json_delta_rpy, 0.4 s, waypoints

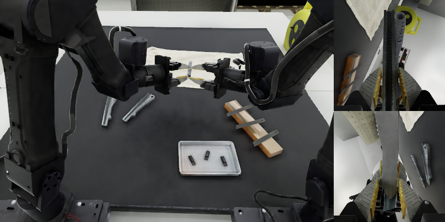R 366 -37 140, 47 86 -18, -35 0 -93, 24. L 387 -13 130, 52 -82 -24, 40 -1 92, 22. Camera -185 19 509, 73 3 -69, 4 -100 0

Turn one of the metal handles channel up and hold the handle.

{"right": {"position": {"x": 0.3, "y": 0.0, "z": -0.2}, "rotation": {"roll": -0.2, "pitch": 0.3, "yaw": 0.0}, "grip": 0.45}, "left": {"position": {"x": -1.5, "y": 0.1, "z": -0.3}, "rotation": {"roll": -0.3, "pitch": 0.2, "yaw": 0.1}, "grip": 0.00}}
